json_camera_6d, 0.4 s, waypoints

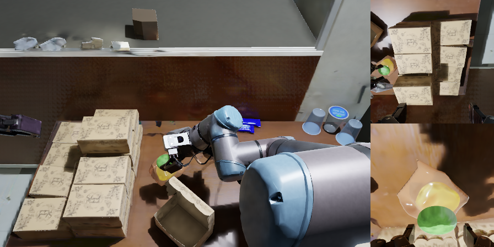R -68 121 952, -62 44 65, -18 72 -67, 72. L -348 19 581, 4 22 98, -100 -1 4, 88. Camera 862, -1 -68 -74
{"right": {"position": [-0.068, 0.121, 0.952], "rotation": [0.760, 0.535, 0.370, -0.184, 0.722, -0.667], "gripper": 0.072}, "left": {"position": [-0.348, 0.019, 0.581], "rotation": [-0.016, 0.976, -0.217, -0.999, -0.008, 0.038], "gripper": 0.088}}

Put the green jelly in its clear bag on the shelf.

{"right": {"position": [-0.074, 0.130, 0.966], "rotation": [0.760, 0.533, 0.373, -0.182, 0.724, -0.665], "gripper": 0.072}, "left": {"position": [-0.348, 0.019, 0.581], "rotation": [-0.016, 0.976, -0.217, -0.999, -0.008, 0.038], "gripper": 0.088}}
